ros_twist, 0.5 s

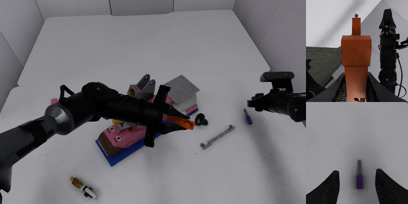R 428 -358 152, 70 -8 -71, -6 -100 5, 42. L 294 -59 256, -1 -90 -44, 67 -33 67, 20. Camera 7 37 688, 63 -5 -77, -8 -100 0

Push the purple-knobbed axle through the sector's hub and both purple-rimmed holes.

right_twist: {linear: {x: -0.028, y: -0.008, z: -0.102}, angular: {x: 0.05, y: 0.09, z: -0.03}}
right_gripper: {position: 0.043}
left_twist: {linear: {x: 0.000, y: 0.000, z: 0.000}, angular: {x: 0.00, y: 0.00, z: 0.00}}
left_gripper: {position: 0.000}
